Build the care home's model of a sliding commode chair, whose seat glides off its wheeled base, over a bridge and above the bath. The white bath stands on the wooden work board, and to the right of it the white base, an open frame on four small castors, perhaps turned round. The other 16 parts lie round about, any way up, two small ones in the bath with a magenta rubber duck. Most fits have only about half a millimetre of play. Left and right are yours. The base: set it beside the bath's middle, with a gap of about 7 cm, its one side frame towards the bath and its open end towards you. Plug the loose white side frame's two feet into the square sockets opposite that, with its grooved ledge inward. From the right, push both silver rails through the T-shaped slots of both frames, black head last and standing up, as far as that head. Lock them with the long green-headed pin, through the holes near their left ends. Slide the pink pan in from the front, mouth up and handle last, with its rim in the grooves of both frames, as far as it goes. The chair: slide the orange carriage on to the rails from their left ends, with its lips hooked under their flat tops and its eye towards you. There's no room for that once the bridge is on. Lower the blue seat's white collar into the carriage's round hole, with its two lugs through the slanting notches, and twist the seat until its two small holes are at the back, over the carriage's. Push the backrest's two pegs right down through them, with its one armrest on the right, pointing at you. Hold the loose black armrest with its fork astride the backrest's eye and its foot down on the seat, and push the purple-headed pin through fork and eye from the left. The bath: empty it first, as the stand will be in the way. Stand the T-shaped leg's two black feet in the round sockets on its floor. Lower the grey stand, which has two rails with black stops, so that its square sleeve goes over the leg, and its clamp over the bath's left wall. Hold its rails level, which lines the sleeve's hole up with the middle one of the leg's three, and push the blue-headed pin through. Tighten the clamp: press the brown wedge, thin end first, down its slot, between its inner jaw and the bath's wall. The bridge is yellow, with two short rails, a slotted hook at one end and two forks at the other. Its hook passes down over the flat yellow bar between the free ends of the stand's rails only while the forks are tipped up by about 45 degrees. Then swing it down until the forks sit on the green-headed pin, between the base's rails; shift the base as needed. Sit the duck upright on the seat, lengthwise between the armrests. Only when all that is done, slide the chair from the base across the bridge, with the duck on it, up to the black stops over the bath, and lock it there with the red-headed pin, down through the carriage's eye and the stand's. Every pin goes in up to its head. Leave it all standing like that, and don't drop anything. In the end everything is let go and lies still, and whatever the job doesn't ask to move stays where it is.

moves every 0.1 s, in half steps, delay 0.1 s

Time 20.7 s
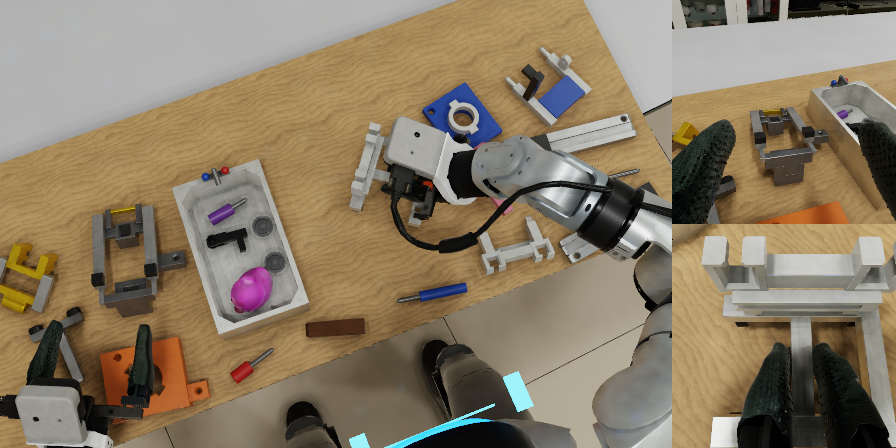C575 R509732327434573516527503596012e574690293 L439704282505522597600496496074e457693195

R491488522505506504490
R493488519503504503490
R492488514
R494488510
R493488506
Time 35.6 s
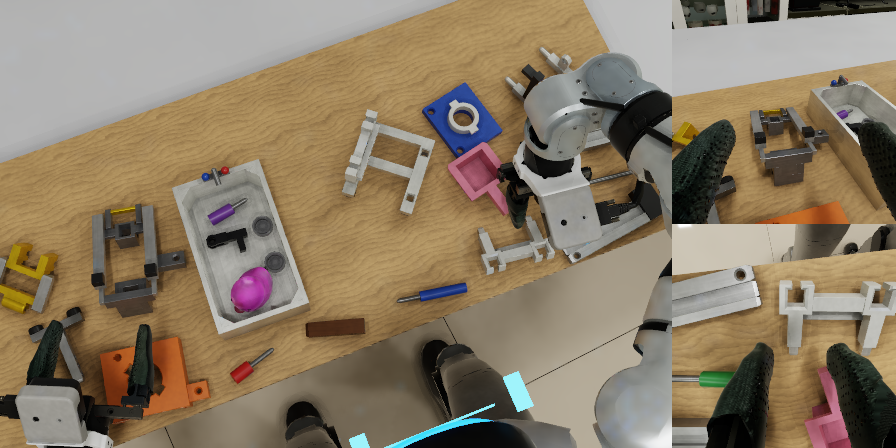C575 R550727314509595471403502474032e569667301 L439704282505522597600496496074e457693195

R505520493
R505520493
R504516495
R504514495
R503512497
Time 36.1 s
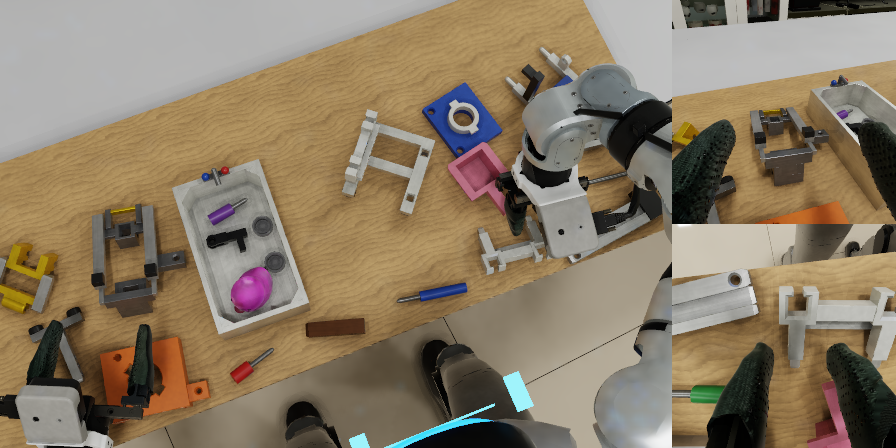C575 R550731313509595472403502474032e570669300 L439704282505522597600496496074e457693195

R504514495
R504514495
R506510496
R503506497
R503504497
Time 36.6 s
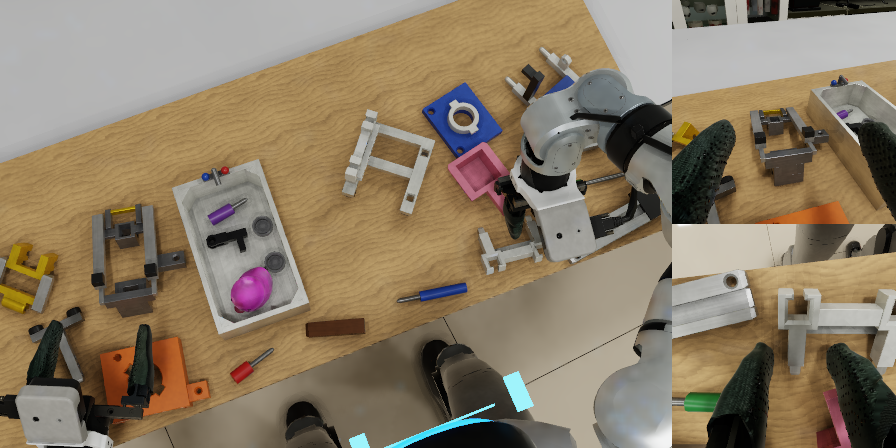C575 R550733312509596472403502474032e570670300 L439704282505522597600496496074e457693195

R505504498
R505504498
R505504498
R504504495
R504504495
R506504496
R505504498
R505504498
R505504498
R505504498
R508504497
R510506495
R508504497
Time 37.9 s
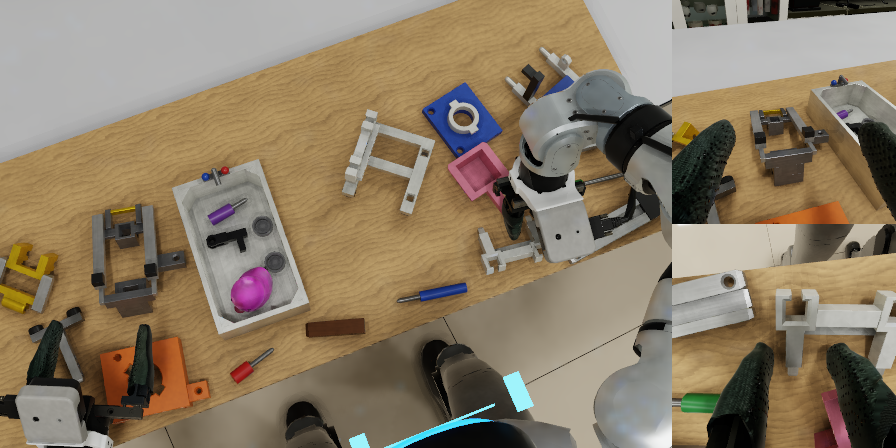C575 R550733312509596472404502474032e570671300 L439704282505522597600496496074e457693195

R505502498
hold
hold
hold
hold
hold
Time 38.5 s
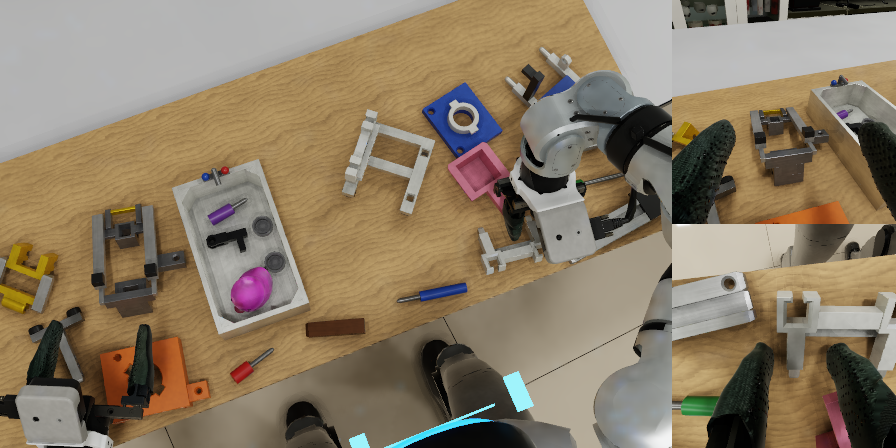C575 R550733312509595472404501474032e571671300 L439704282505522597600496496074e457693195

R503500499498500499468
R503500499498500499468
R502500501498500499483
R500500500500500500492
R499500502500500500492
